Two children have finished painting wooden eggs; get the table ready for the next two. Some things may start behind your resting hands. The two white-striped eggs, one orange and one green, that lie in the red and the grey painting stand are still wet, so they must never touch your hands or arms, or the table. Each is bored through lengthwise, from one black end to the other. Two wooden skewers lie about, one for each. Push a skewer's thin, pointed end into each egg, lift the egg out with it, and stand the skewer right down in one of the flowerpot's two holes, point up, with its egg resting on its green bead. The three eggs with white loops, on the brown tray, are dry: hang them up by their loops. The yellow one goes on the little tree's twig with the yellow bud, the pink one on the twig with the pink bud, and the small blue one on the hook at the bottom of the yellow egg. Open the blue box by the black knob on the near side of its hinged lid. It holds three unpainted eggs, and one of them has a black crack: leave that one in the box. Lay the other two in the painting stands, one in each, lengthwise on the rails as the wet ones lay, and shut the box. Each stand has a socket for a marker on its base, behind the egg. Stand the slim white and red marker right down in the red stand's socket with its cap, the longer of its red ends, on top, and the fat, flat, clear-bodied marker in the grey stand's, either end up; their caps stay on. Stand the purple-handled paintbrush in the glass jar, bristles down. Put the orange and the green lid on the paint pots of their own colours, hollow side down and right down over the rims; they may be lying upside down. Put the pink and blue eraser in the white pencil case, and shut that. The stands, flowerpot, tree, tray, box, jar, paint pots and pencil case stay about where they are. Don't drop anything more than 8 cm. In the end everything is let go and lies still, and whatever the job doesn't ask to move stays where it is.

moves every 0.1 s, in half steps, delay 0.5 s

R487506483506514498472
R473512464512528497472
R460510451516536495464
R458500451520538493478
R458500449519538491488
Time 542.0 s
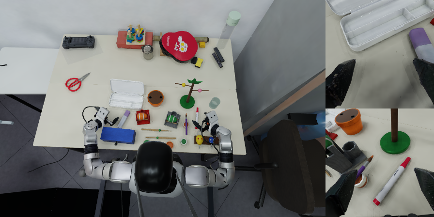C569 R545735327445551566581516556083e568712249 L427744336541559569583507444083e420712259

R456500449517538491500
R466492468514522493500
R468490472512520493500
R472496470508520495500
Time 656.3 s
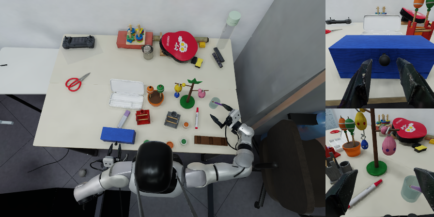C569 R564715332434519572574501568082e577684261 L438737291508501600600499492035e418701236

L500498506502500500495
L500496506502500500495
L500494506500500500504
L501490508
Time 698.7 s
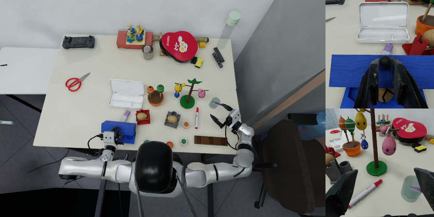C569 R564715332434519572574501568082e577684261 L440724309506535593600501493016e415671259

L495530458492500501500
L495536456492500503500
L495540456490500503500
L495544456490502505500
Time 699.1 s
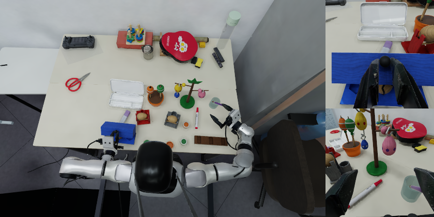C569 R564715332434519572574501568082e577684261 L439725304506532595600500494016e414674259

L495548458488502507500
L495550460488502507500
L498548466490502505500
L496540470494500502500
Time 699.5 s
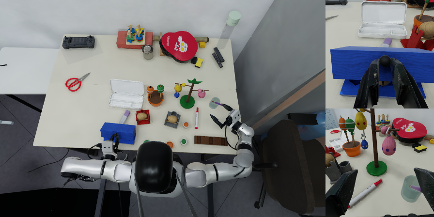C569 R564715332434519572574501568082e577684261 L439727300506530595600497495016e413679259

L494534474494498502500
L495528480494500502514e499516480
L500500500500500500500
L500500500500500500494
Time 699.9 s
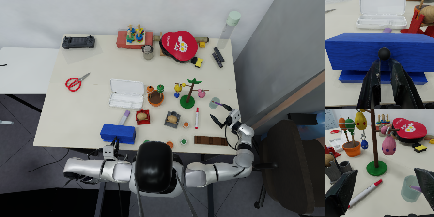C569 R564715332434519572574501568082e577684261 L439734295507532594600499493011e412685259

L502498502500500500487
L499510488494500500493
L499510488494500502500
L497510488494500502500e501502508
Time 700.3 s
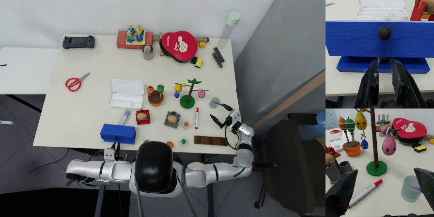C569 R564715332434519572574501568082e577684261 L439738292507534594600499493019e412689257

L499510488494500502500
L499512482492500501500
L497510484492498501500
L500502496
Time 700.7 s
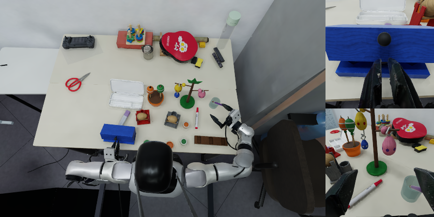C569 R564715332434519572574501568082e577684261 L439737294507531595600498493010e412689257

hold
hold
hold
hold
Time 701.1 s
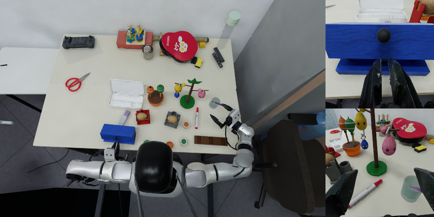C569 R564715332434519572574501568082e577684261 L439738293507532594600499493010e412690257

L498474496486502501526
L495448490474502504526
L493440488462498505514
L503450490458496499500
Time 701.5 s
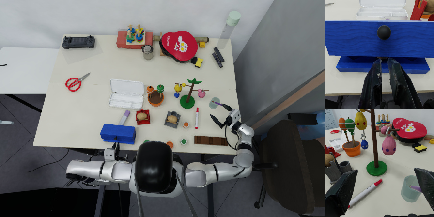C569 R564715332434519572574501568082e577684261 L439738292507533594600499493010e412689257

L504472496470494496500
L504492498486494495500
L506504500498498494500
hold
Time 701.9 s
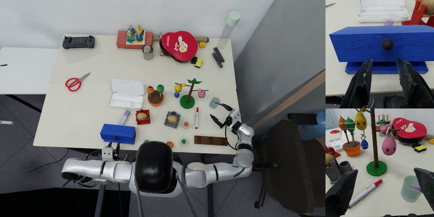C569 R564715332434519572574501568082e577684261 L438732292507541591600503491034e413679258

hold
hold
hold
L501512516
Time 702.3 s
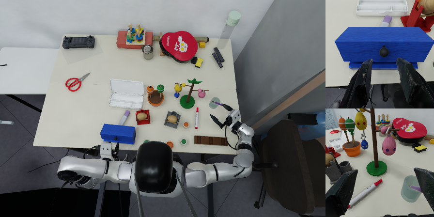C569 R564715332434519572574501568082e577684261 L438727291506555583600500492035e418664259

L502520532498498500500
L503520536
L504514530
L503510520
L505506514
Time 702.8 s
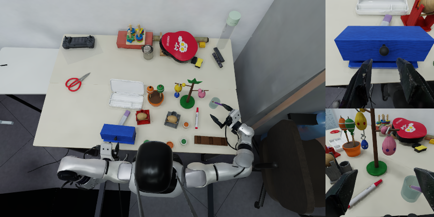C569 R564715332434519572574501568082e577684261 L438728291506555583600500493035e418665258

L503502510500500498475
L505498508500502498475
L502496506500502500486
L502496506502500500495
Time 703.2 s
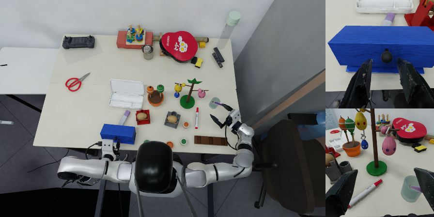C569 R564715332434519572574501568082e577684261 L438732296504557582600501494035e417666259

L502496504502500500495
L500496504502500500495
L500498502504500500505
L500500500506500500500
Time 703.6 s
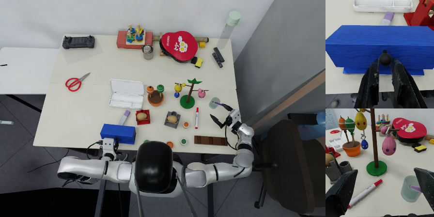C569 R564715332434519572574501568082e577684261 L439732296506558581600500493015e417666259

L500504496512500499500
L499508492514500499500
L499514486518502501500
L499518482520502501500
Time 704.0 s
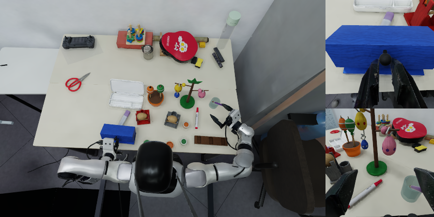C569 R564715332434519572574501568082e577684261 L439732296505558581600500494015e416667259

L499522480522504500500
L497520480522504500500
L499518482524502500500
L499518486524502500500
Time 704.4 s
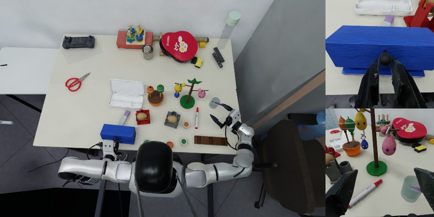C569 R564715332434519572574501568082e577684261 L439733296505551586600499495015e414674258

L500500500500500500500
L500500500500500500500
L498502496
L507512489
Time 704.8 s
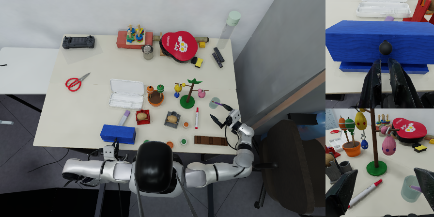C569 R564715332434519572574501568082e577684261 L438737293505540591600499495010e412683258

hold
hold
hold
L501478492488504501525
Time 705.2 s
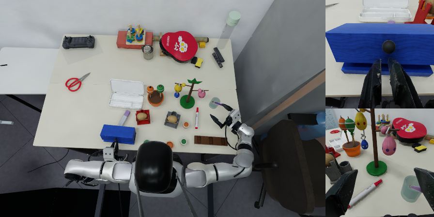C569 R564715332434519572574501568082e577684261 L438738293504535593600499496010e412687257

L501456486478506502525
L501446484468504502515
L507450485466500498500
L505468492476498498500
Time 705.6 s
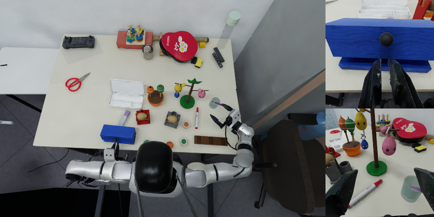C569 R564715332434519572574501568082e577684261 L438738292504535593600499496010e412687257

L504488496488496495500
L506502498496498494500
hold
hold
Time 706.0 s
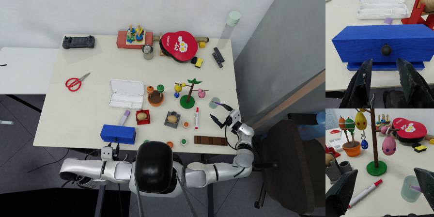C569 R564715332434519572574501568082e577684261 L437730290507548587600503491035e414674258

L498502496
hold
hold
hold
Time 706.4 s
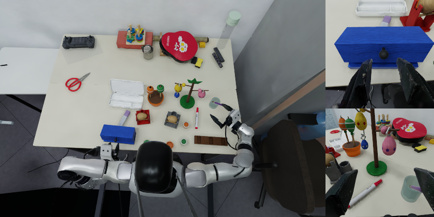C569 R564715332434519572574501568082e577684261 L438728290507552585600500492035e416667259

hold
L501508516
L504518532
L505520536
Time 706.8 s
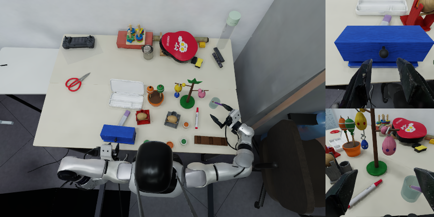C569 R564715332434519572574501568082e577684261 L438728290507553585600500492035e416667259

L506516530500498500500
L503510520
L503506516
L503502510502502498475
L505500508502502498475
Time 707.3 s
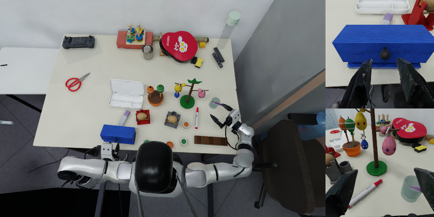C569 R564715332434519572574501568082e577684261 L438731293506554584600500493035e416668259

L504498506502502498485
L502498506502500500495
L504498506502500500495
L504498506502500500495
